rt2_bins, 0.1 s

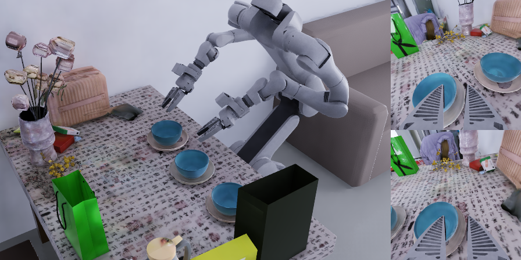R 310 -319 142, 76 6 -65, -6 -99 -16, 49. L 313 -30 143, 74 -31 -60, -47 -87 -14, 49. Camera 1250 1304 1288, -46 -68 -56, -83 56 0

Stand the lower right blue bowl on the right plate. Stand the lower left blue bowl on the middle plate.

1 128 128 128 128 128 128 148 128 128 128 128 128 128 149
